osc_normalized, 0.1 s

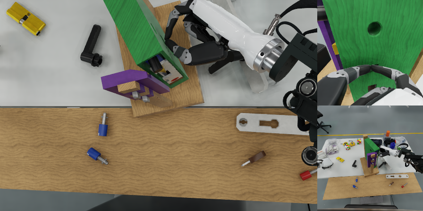R 459 -21 236, -32 91 -26, 94 33 0, 0, tips -3 126 200, -4 148 204, -13 120 143, -34 125 144, -52 130 146. L 443 466 5, 10 23 -97, 76 -65 -7, 9, tips 11 121 203, 12 151 207, 20 119 144, 41 125 145, 59 131 146. Camera 317 -162 859, 6 22 -97, 12 -97 -21

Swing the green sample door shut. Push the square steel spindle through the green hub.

[-0.028, 0.032, 0.001, 0.001, 0.002, 0.007, 1.00, 0.000, 0.000, 0.000, 0.000, 0.000, 0.000, 0.000, 0.000, 0.000, 0.000, 0.000, 0.000, 0.000, 0.000, 0.000, 0.001, 0.003, 0.001, 0.000, 0.000, 0.000, 1.00, 0.000, 0.000, 0.000, 0.000, 0.000, 0.000, 0.000, 0.000, 0.000, 0.000, 0.000, 0.000, 0.000, 0.000, 0.000]
